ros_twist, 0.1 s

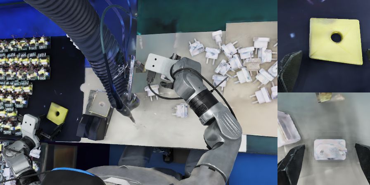R 321 -23 16, 14 51 -85, 96 -30 -2, 67. L 157 381 14, 64 -23 -73, -33 -94 1, 82. Camera 153 -200 860, 12 30 -95, 4 -95 -29

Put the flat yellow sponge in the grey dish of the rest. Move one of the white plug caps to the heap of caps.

right_twist: {linear: {x: 0.003, y: -0.011, z: 0.002}, angular: {x: -0.02, y: -0.01, z: -0.02}}
right_gripper: {position: 0.066}
left_twist: {linear: {x: 0.006, y: 0.000, z: -0.011}, angular: {x: 0.00, y: 0.00, z: 0.00}}
left_gripper: {position: 0.082}
